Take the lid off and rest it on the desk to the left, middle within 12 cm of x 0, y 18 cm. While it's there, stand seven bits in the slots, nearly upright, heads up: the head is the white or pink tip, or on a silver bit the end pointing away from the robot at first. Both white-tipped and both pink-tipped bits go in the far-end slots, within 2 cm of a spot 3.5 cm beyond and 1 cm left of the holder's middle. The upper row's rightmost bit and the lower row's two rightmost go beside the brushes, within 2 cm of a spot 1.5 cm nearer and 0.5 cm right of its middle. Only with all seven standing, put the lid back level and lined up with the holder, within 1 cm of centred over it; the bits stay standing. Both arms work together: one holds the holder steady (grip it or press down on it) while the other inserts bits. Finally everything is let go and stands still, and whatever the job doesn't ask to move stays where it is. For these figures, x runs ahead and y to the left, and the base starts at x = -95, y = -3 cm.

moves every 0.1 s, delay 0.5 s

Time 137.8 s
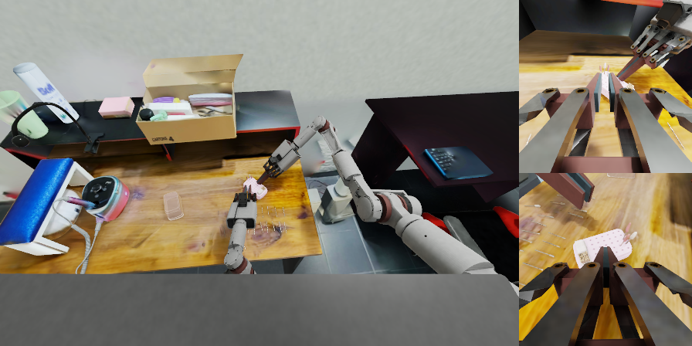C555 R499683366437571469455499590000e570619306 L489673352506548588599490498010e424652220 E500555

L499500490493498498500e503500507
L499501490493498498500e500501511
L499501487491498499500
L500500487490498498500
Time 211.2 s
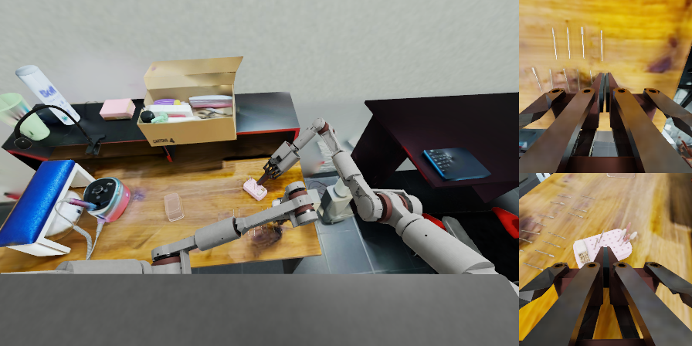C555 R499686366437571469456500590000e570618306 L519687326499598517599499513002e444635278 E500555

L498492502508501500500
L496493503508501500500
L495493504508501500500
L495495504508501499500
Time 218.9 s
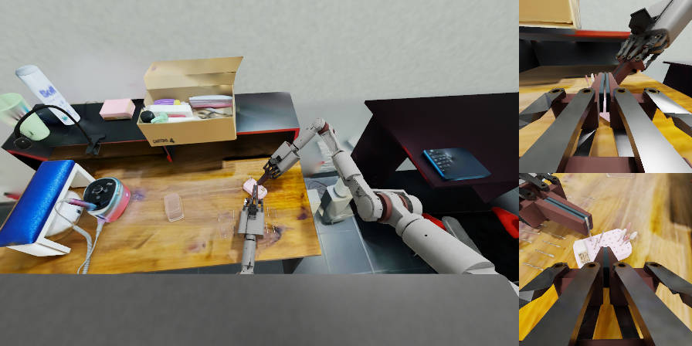C555 R499686366437571469456500590000e570618306 L496679358507505600600499493002e417654234 E500555

hold
L500498500
L500498500
L501499501
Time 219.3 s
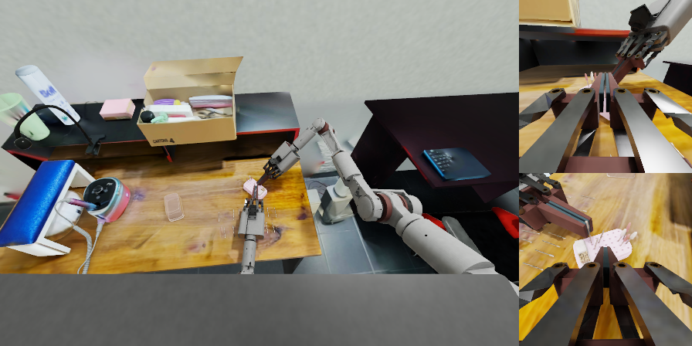C555 R499686366437571469456500590000e570618306 L496679358507505600600499493002e417654235 E500555

L501499501
L501500501
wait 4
L500500500
L500501499
L500503500
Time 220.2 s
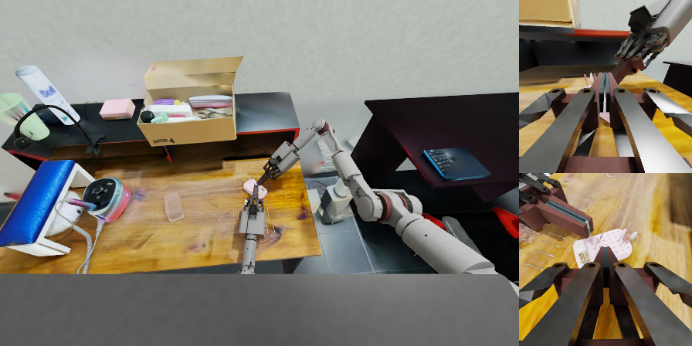C555 R499686366437571469456500590000e570618306 L497679358507504600600499493002e418654235 E500555

L500503500
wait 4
L500502500
L500504500
L500504500
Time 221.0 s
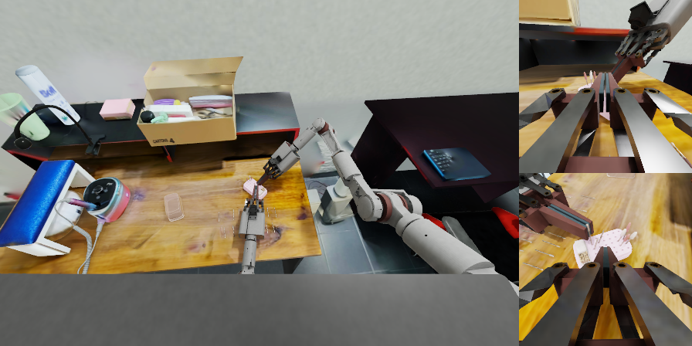C555 R499686366437571469456500590000e570618306 L497680358507505600600499493002e418654235 E500555

L500502500
hold
hold
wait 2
L500496496499500500540
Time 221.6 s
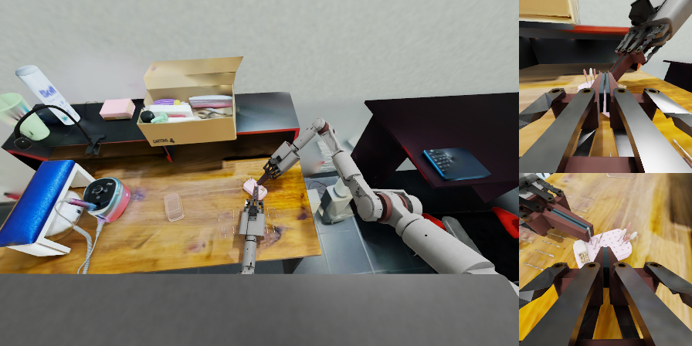C555 R499686366437571469456500590000e570618306 L496682358507505600600499493002e418654236 E500555

L499491492498500500540
L499489491498500500540
L499491490498500500540
L499491490498500499533
L499493493498500499520
L497495495491500500507
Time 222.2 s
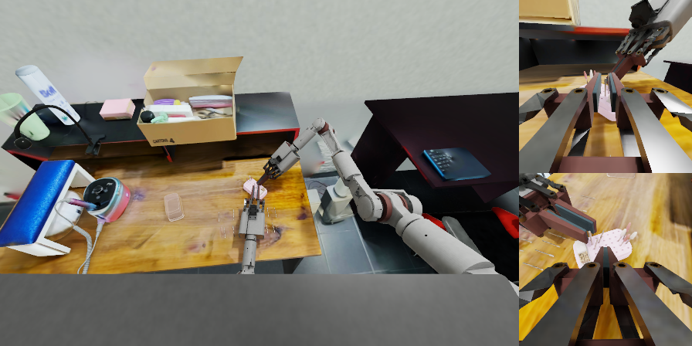C555 R499686366437571469456500590000e570618306 L496679358507505600600499493031e418654234 E500555

L494494495485500499500
L490493495483499497500
L490497494482499498500
L488496496483498498500
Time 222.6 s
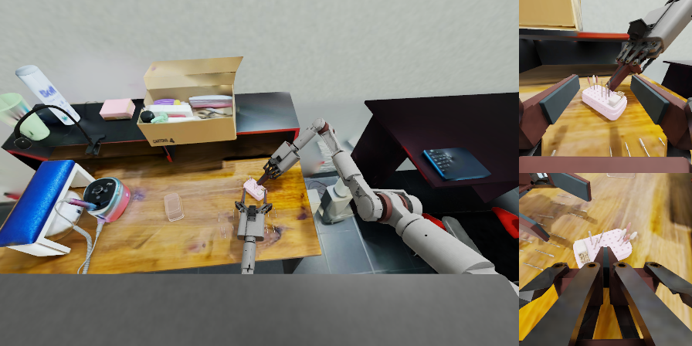C555 R499686366437571469456500590000e570618306 L496675354507508599600498493076e418653227 E500555

L487497497483498498500e512497501
L487498497482498497500e506501514
L489495500484499498500
L493497501491499499500
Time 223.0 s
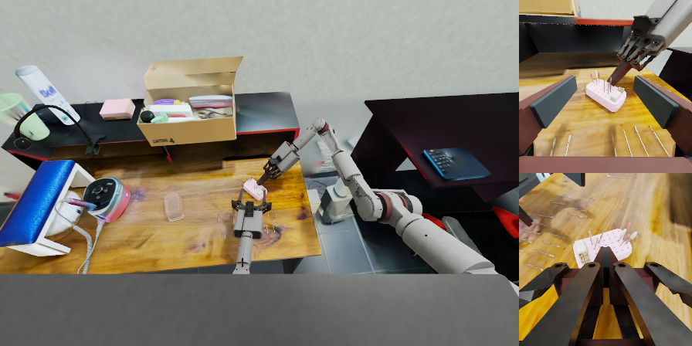C555 R499686366437571469456500590000e570618306 L493674352507532594600497493077e423651217 E500555

L493498500491499499500e496504522
L488499498487499499500e495505532
L492496501491499499500
L491497501491499499500
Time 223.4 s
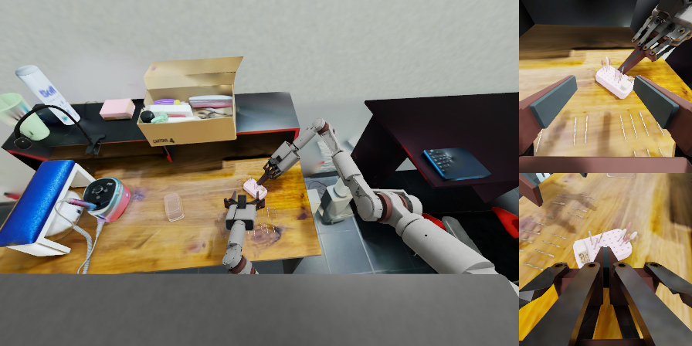C555 R499686366437571469456500590000e570618306 L487674350506557582600494497077e428650217 E500555

L488499499488499499500e499501532
L489498500490498499500e490503537
L489496503491499500500
L487497501489498500500
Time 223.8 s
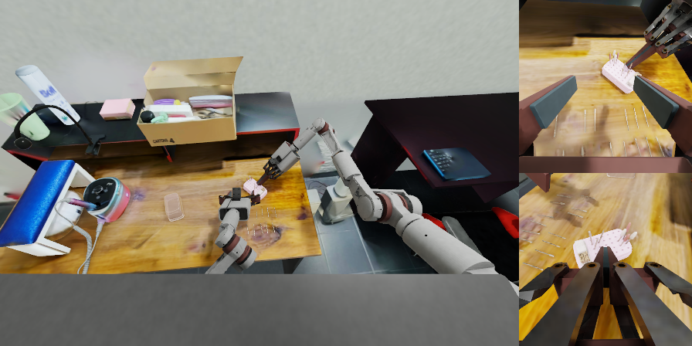C555 R499686366437571469456500590000e570618306 L483674349505568573600492501077e430651226 E500555

L488497500490498499500e496498533
L488498500490498499500e487500537
L484497502491498500500
L485497501491498500500
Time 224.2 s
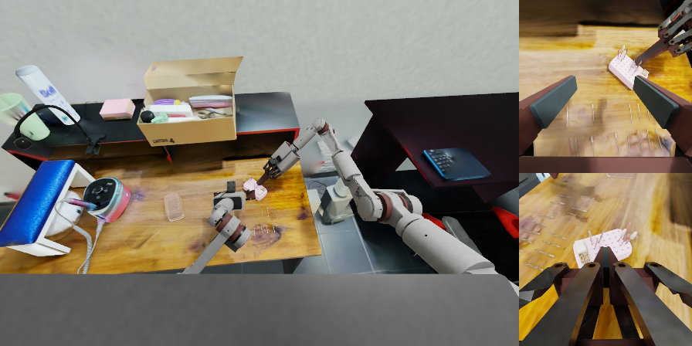C555 R499686366437571469456500590000e570618306 L478675348505580559600492503077e430651238 E500555

L491498500493499500500e489497527
L491498501494499500500e480498530
L485498501493499501500
L485498500492498500500
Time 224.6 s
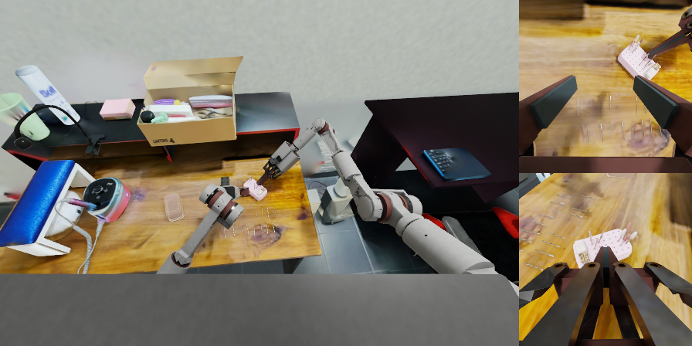C555 R499686366437571469456500590000e570618306 L473674347503588546599492508077e429650249 E500555

L486498499492498500500e487495524
L491498501496499500500e479497523
L488498503497499501500
L487500499495498500500
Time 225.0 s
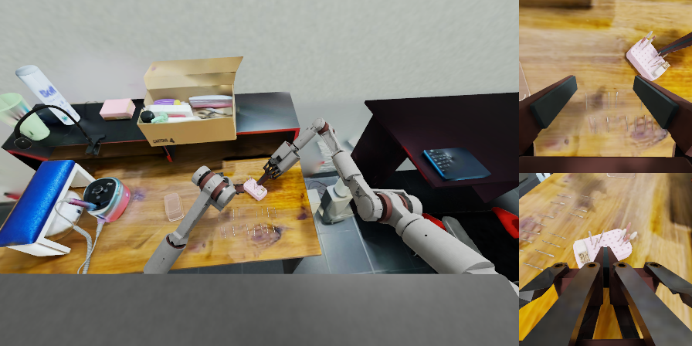C555 R499686366437571469456500590000e570618306 L469674347503593537599493511077e426649258 E500555

L486499499494498500500e487496516
L486498499494498500500e483495519
L484498501495499500500
L487499500495499500500
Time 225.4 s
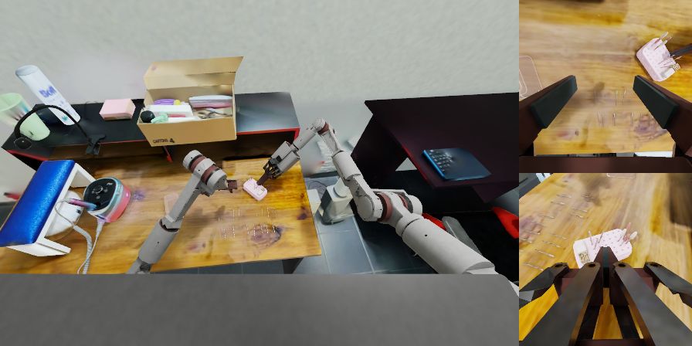C555 R499686366437571469456500590000e570618306 L463673346502596527599494514077e422647267 E500555

L487499500496498500500
L487499500497498500500e485497510
L486499499496498500500e482497511
L484498500497499501500
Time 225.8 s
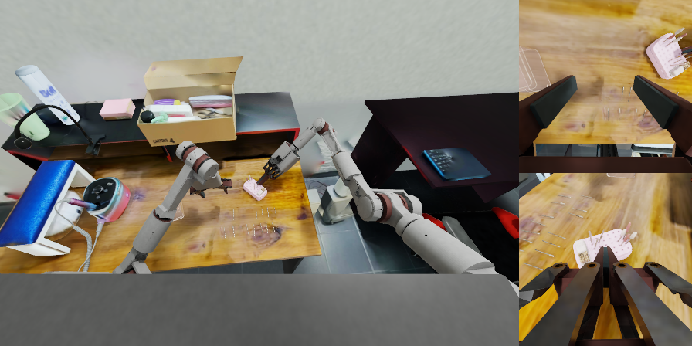C555 R499686366437571469456500590000e570618306 L458673346502598518598494517077e418646272 E500555

L485499499497499501500
L486499499497498500500
L486499500497498500500
L488500499497499500500e489497506
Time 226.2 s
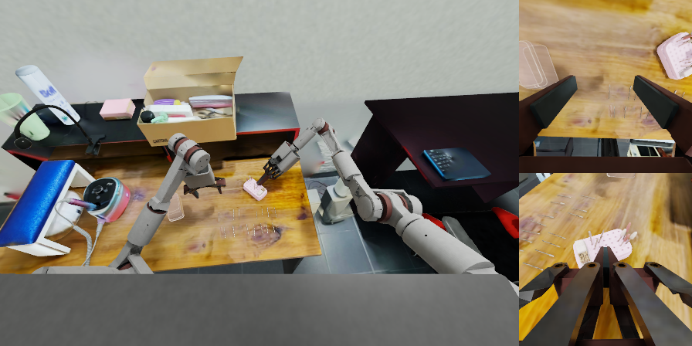C555 R499686366437571469456500590000e570618306 L451673345501599512598496520077e415645275 E500555

L489499499498499500500e487498505
L485499499499499500500
L485499499499498500500
L486499499498498500500
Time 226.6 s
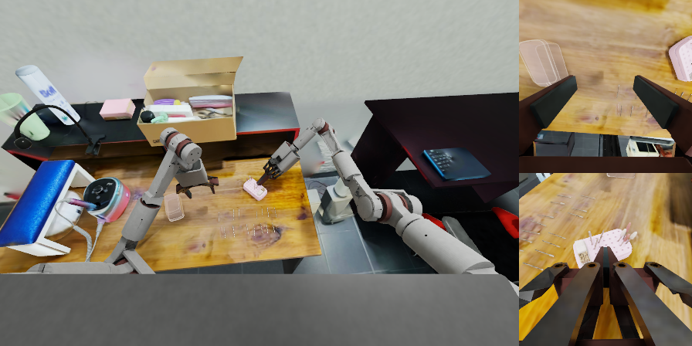C555 R499686366437571469456500590000e570618306 L446672345501600507597497522077e412644278 E500555

L486499499
L485499499499499500500
L486500499498498501500
L488500499
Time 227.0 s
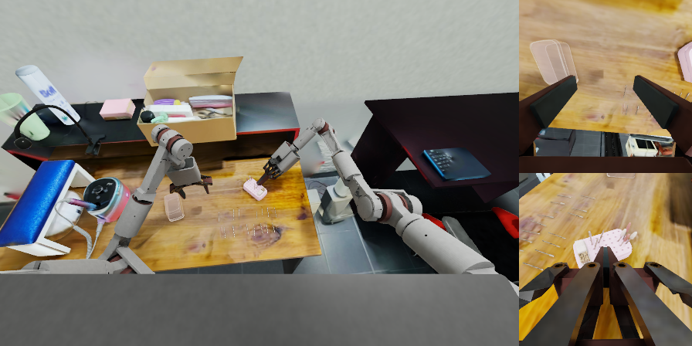C555 R499686366437571469456500590000e570618306 L441672344501600505597498524077e408643279 E500555

L489499499499499500500
L486499499
L486499499500499500500
L486499499500498500500
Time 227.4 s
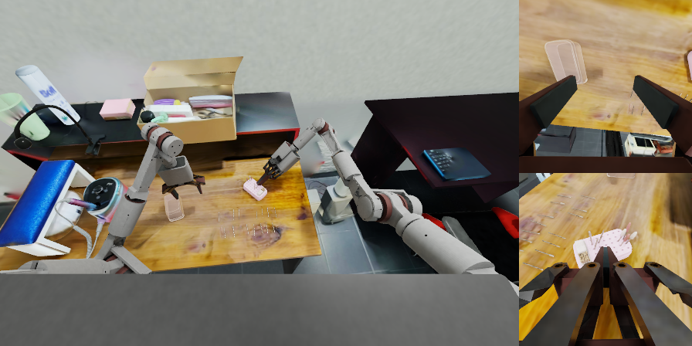C555 R499686366437571469456500590000e570618306 L435672343501600502596499526077e405643279 E500555

L486500499
L486500499499499500500
L488499499
L489499499500499500500
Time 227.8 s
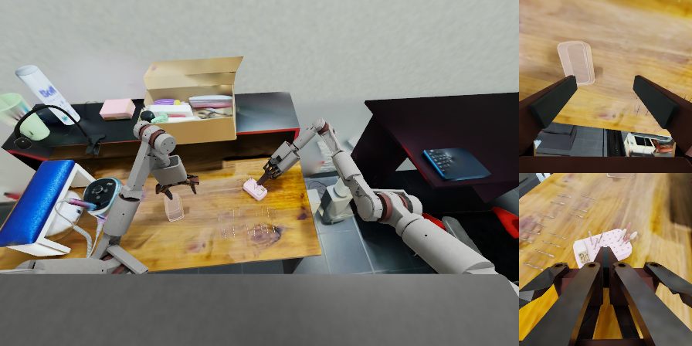C555 R499686366437571469456500590000e570618306 L429672343501600501596499528077e402643279 E500555

L492499499
L494503500e503502496
L495506500500499500500e504502495
L496506499
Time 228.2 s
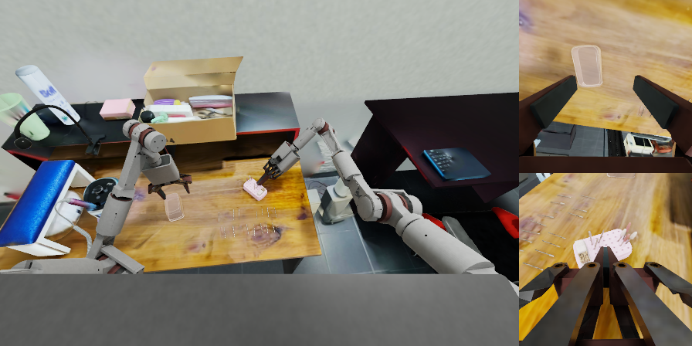C555 R499686366437571469456500590000e570618306 L424671343501600501596499530077e400643278 E500555

L496505499
L496505499
L496504499
L496504499
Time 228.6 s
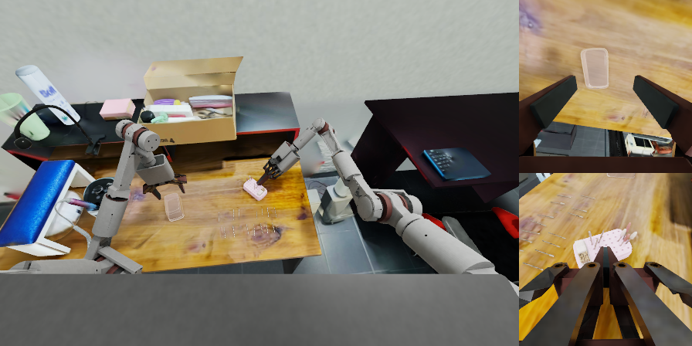C555 R499686366437571469456500590000e570618306 L420672343501600501595499531077e399644277 E500555

L497504500500499500500
L497503500e505501497
L497503499e505501497
L498503499
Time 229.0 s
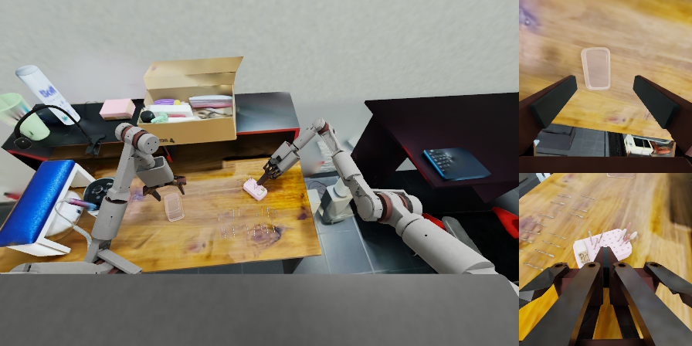C555 R499686366437571469456500590000e570618306 L419674343501600501595499531077e398645275 E500555

L498503499
L497503499
L497504499
L497504500500499500500
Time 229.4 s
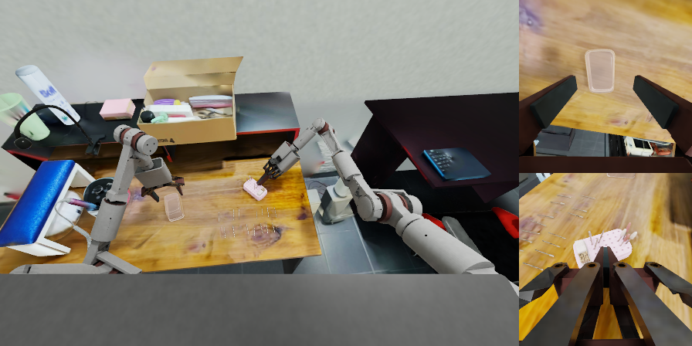C555 R499686366437571469456500590000e570618306 L418675343501600501595499532077e398645274 E500555

L497503500
L497502499
L498502499
Le505500500
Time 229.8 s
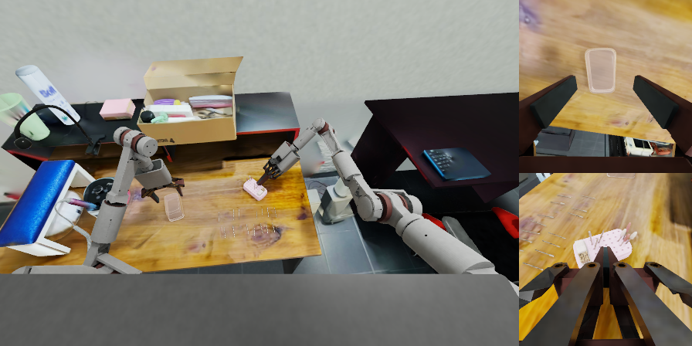C555 R499686366437571469456500590000e570618306 L417677343501600501595499532077e398646273 E500555

Le506500500
hold
hold
hold
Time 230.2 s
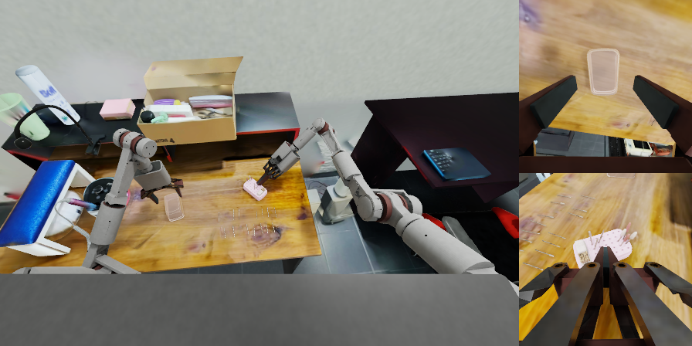C555 R499686366437571469456500590000e570618306 L416678342501600501594499533077e398646272 E500555

L501504499
L501508497499499501500
L501509496
L501509496
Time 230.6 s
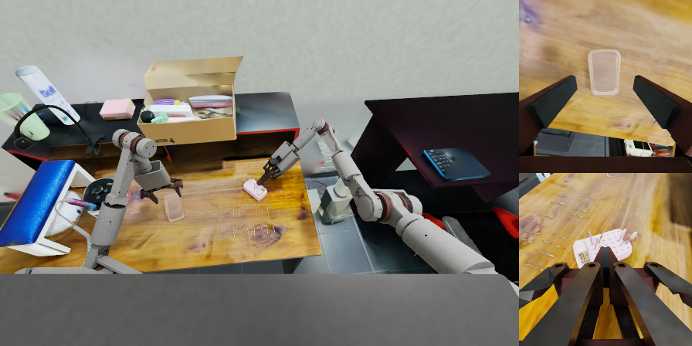C555 R499686366437571469456500590000e570618306 L416678343501600501594499533077e399646272 E500555

L501508496
L500507497
L500505498
L500505499e506502496
L500505500e507501496
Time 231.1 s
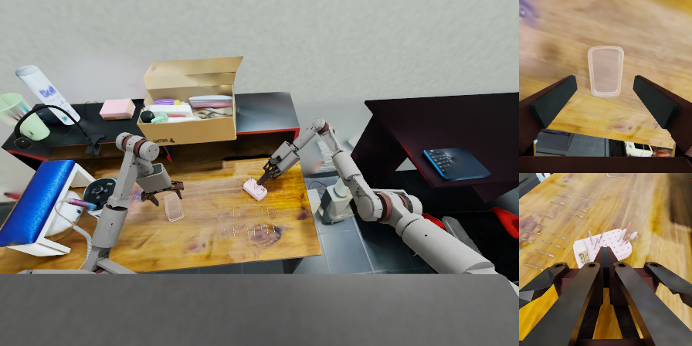C555 R499686366437571469456500590000e570618306 L416682341500600500594500534077e399647270 E500555

L501505500
L500504499
L500504499
L500504500
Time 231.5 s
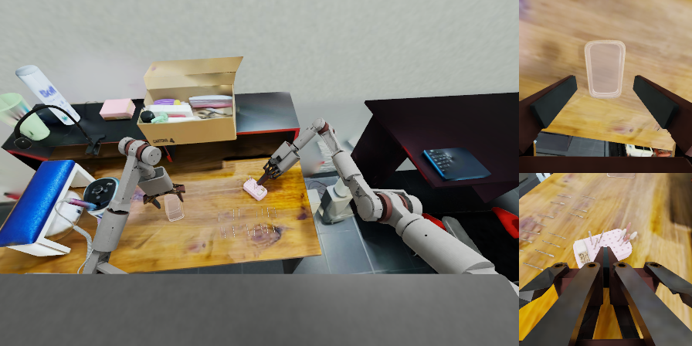C555 R499686366437571469456500590000e570618306 L416684340500600500594500534077e399648268 E500555

L500505500
L500504500
L500504499
L500504500
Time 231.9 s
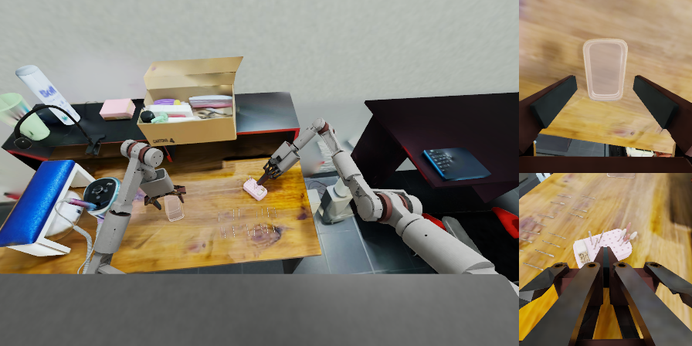C555 R499686366437571469456500590000e570618306 L416686340500600500594500534077e400648267 E500555

L500504500
L499504500e506501497
L500504499e507501497
L501503499
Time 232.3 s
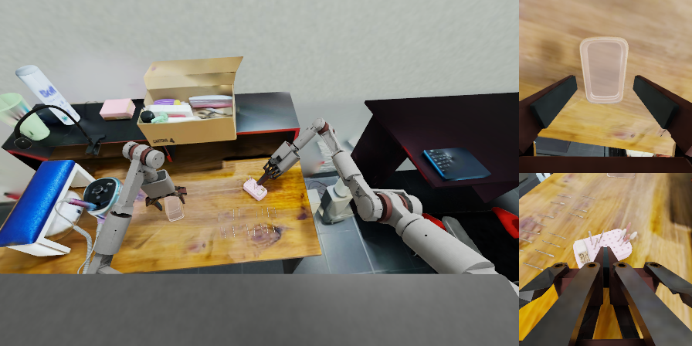C555 R499686366437571469456500590000e570618306 L417688340500600500594500534077e400648266 E500555

hold
hold
hold
hold
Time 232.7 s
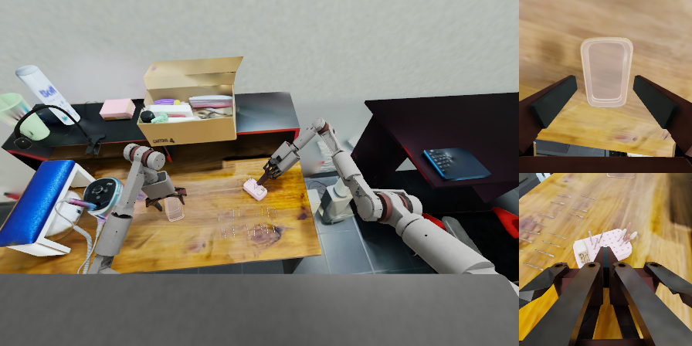C555 R499686366437571469456500590000e570618306 L416690340500600500594500534077e401649265 E500555

L500500500500500500494
L500500500500500500494
L500499500500500500487
L500499500500500500487
L500500500500500500487
L500500501500500500487
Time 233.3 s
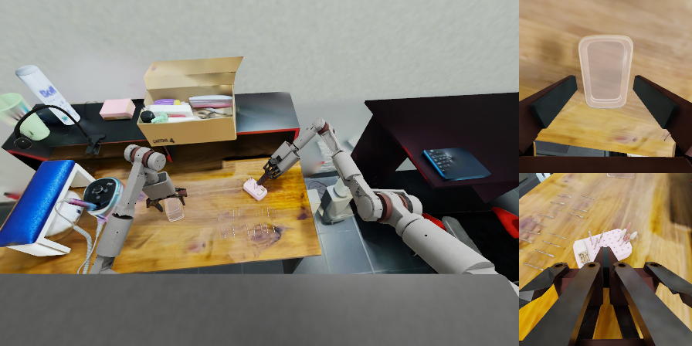C555 R499686366437571469456500590000e570618306 L416690340500600500594500534076e401649264 E500555

L500499500500500500487
L500499500500500500487
L500500500500500500494
L500500500500500500494
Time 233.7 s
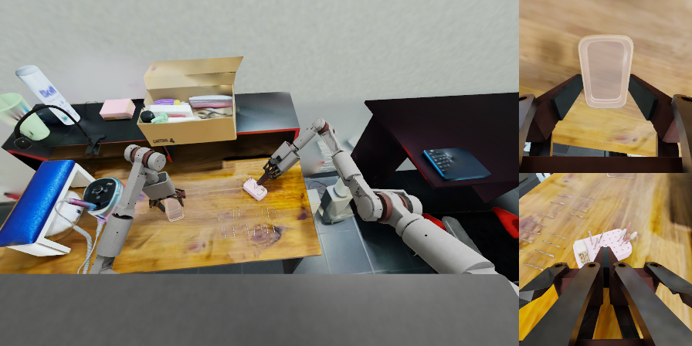C555 R499686366437571469456500590000e570618306 L416690340500600500594500534059e401649264 E500555

R500498500 L501494500500499500494
R500497500 L501488500500498500504
R500497500 L501486501
R499497500 L500485501
